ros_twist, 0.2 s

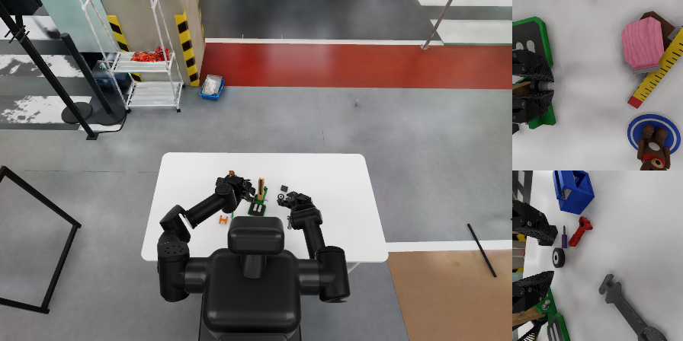R 519 -149 27, 59 39 -71, -54 84 1, 47. L 519 11 24, 19 -33 -92, 92 -26 28, 14. Camera -189 -4 1384, 54 0 -84, 1 -100 1

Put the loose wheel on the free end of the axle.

right_twist: {linear: {x: 0.015, y: 0.011, z: -0.027}, angular: {x: -0.05, y: -0.01, z: 0.14}}
right_gripper: {position: 0.048}
left_twist: {linear: {x: 0.000, y: 0.000, z: 0.000}, angular: {x: 0.00, y: 0.00, z: 0.00}}
left_gripper: {position: 0.000}
